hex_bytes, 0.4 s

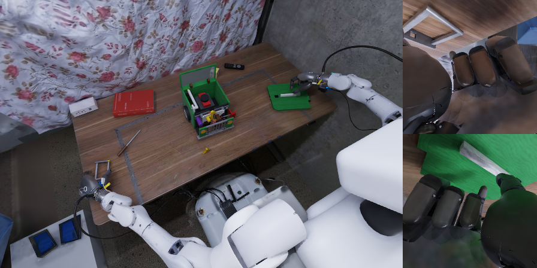R 551 898 842, -22 98 -3, 6 -2 -100, 23, tips -61 -145 231, -61 -177 229, -25 -142 141, -5 -144 132, 11 -151 128. L -495 931 327, -8 82 56, -99 0 -14, 78, tips -81 120 217, -85 214 220, -35 149 126, -22 154 116, -3 163 109. Camera 963, 0 86 51, 100 0 0

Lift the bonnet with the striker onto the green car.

800800800800800800BB88008008008008008008008008008008008008008008007F48027FE80B8AE7F725A800800800800800800800800800800800800800800800
